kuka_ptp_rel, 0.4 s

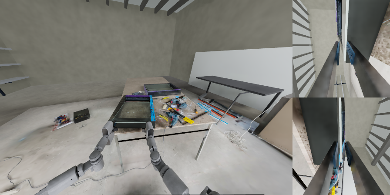R joints -76 116 69 -55 63 -24 -165, 638 -11 116, 98 14 -12, 12 -1 99, 16. L joints -99 -78 141 -91 67 49 4, 641 291 120, 99 -1 -13, -13 0 -99, 16. Torso joints 208. Base. Camera 49 -1 677, 90 0 -44, 0 -100 0

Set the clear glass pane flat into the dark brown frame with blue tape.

R: PTP_REL {A1 -2.13, A2 -0.02, A3 -0.38, A4 -1.28, A5 -0.67, A6 0.07, A7 0.00}
R: GRIP(15.6)
L: PTP_REL {A1 1.34, A2 0.26, A3 0.20, A4 -0.66, A5 1.46, A6 0.37, A7 -0.53}
L: GRIP(15.7)
SET_torso({t1 16.5})
